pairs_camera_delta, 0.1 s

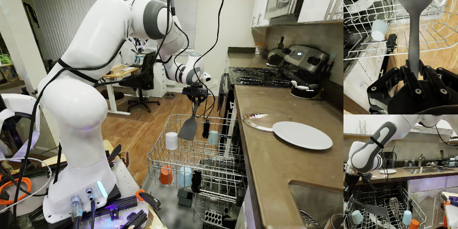R 169 -70 1100, 13 71 69, -92 -17 35, 26. Camera 410, 0 -89 -46

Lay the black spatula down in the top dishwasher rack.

position x=-11 y=+44 z=-19 rotation rx=-6.6 ry=+2.3 rz=+4.2 grip=-25
